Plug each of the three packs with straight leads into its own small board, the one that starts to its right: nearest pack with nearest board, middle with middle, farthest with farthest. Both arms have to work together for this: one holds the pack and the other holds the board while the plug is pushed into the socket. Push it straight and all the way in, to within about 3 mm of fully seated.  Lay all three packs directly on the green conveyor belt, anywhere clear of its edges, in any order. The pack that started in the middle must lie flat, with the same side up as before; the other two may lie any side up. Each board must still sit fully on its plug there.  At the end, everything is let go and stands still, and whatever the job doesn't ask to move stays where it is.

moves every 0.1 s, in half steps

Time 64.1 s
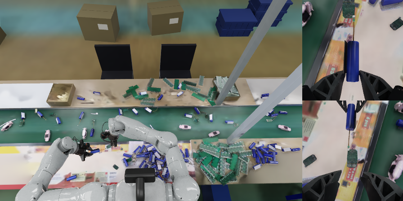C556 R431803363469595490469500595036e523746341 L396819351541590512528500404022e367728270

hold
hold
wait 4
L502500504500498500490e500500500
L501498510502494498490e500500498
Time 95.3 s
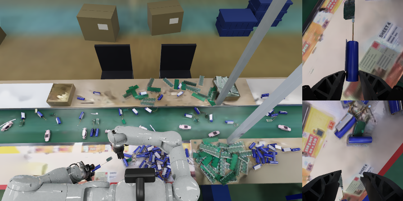C556 R445805340489598481549489414036e530746342 L403816320515593533555520419021e382682270

R510492501 L500498500
R508494501
R506496501
hold
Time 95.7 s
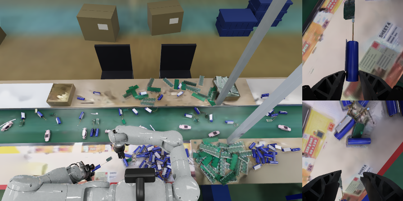C556 R446804340489598481549489414036e531745343 L403816320515593533555520419021e382682270

hold
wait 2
L497500508502498500490e498504498
L489502531508490501490e488516495
L474506562516480504490e475536489
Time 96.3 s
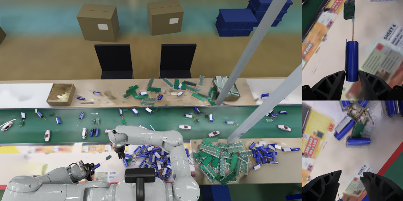C556 R446804340489598481549489414036e532745343 L402816324513592537559522422021e381684269

L459508592522470504490e463556488
L451506612526462503490e457574488
L446506623528458501490e457590492
L445506627526452499490e458604498
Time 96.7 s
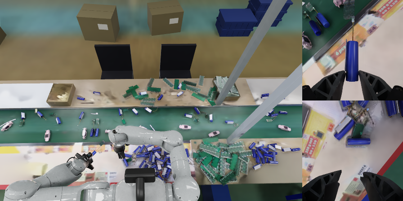C556 R446804340489598481549489414036e532745343 L392818345499585553578534447021e373700268

L447508625522448496490e463616508
L460510623519450494490e472624519
L475514614515452493490e483626532
L494516604509454489490e494624544
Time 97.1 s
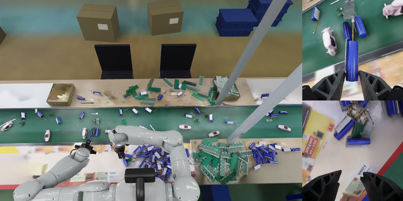C556 R446804340489598481549489414036e532745343 L385822367482579558592534483021e368724272

L515516594501460486490e507616555
L534514584495468485490e516606562
L549510577496476483490e526594563
L558508566493482485490e530578563
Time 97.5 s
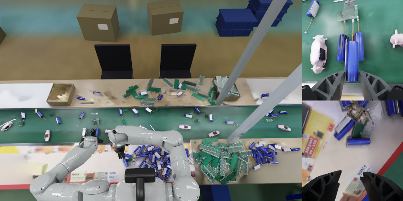C556 R446804340489598481549489414036e532745343 L393826382479584550597524502021e371744284

L561502556491488487490e532564559
L558498546493494487490e531548551
L543494534495496491490e524532539
L524496520e516518524
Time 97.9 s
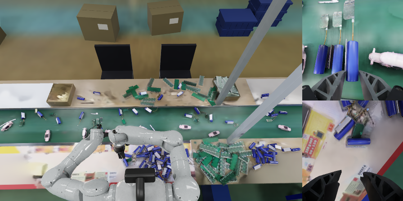C556 R446804340489598481549489414036e532745343 L403826390483588545599516505021e376753293

L511496511e507508511
hold
hold
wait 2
L498518502
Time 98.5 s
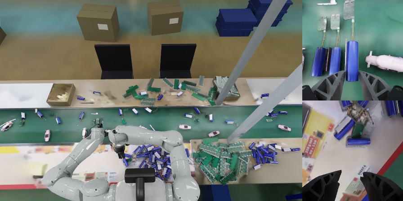C556 R446804340489598481549489414036e532745343 L404826391483588545598517505021e377754294

L498534502
L500540496
L503536494
L500526496
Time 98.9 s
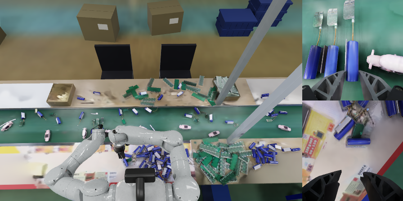C556 R446804340489598481549489414036e532745343 L404831391483588545598517506021e378756294

L500520496
L500512496498500498514
L502508496498500498514e498492504
L500506496498500500512
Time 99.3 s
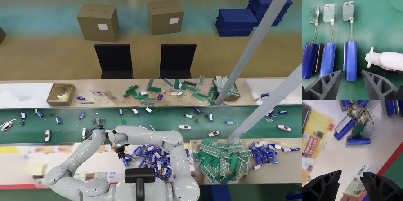C556 R446804340489598481549489414036e532745343 L404833391484588544599516505032e378756295

hold
hold
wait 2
L501480488
L506460478
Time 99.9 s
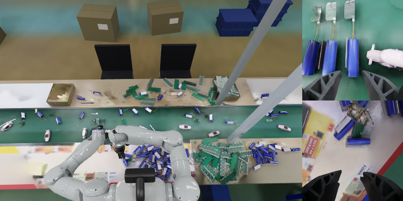C556 R446804340489598481549489414036e532745343 L404831389483588543599516506033e377754294

L512448479
L514448477
L512448477
L512446479
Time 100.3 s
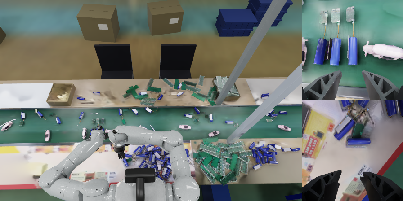C556 R446804340489598481549489414036e532745343 L406822384483589543599516506033e374750291

L509466491
L506484501
L502496500
hold
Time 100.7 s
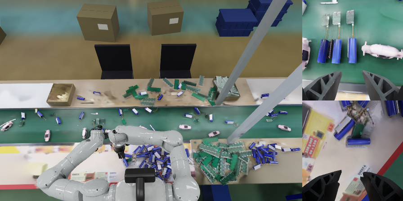C556 R446804340489598481549489414036e532745343 L406819383483588544599516506033e373748290

hold
hold
hold
hold
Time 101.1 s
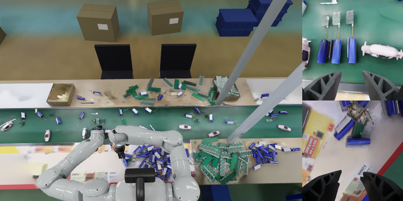C556 R446804340489598481549489414036e532745343 L407819383483588544599516505033e373748290

hold
hold
hold
hold
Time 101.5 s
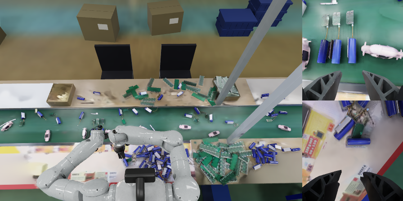C556 R446804340489598481549489414036e532745343 L407819383483588544599516505033e373748290

hold
hold
hold
hold
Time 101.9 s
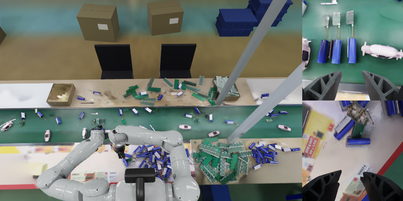C556 R446804340489598481549489414036e532745343 L407819383483588544599516505033e373748290

done
